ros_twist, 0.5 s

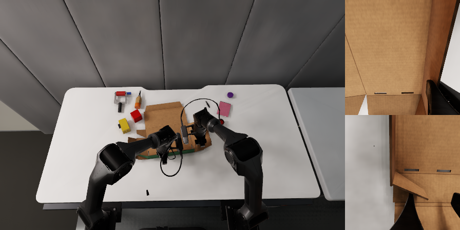R 365 -128 53, 2 1 -100, 99 17 2, 56. L 280 53 52, -2 15 -99, -99 -16 0, 2. Camera -46 5 1025, 49 -1 -87, 0 -100 1

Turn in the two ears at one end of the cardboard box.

right_twist: {linear: {x: 0.126, y: -0.038, z: 0.037}, angular: {x: 0.55, y: 0.07, z: 0.02}}
right_gripper: {position: 0.007}
left_twist: {linear: {x: 0.001, y: -0.001, z: 0.000}, angular: {x: 0.00, y: 0.00, z: 0.00}}
left_gripper: {position: 0.001}
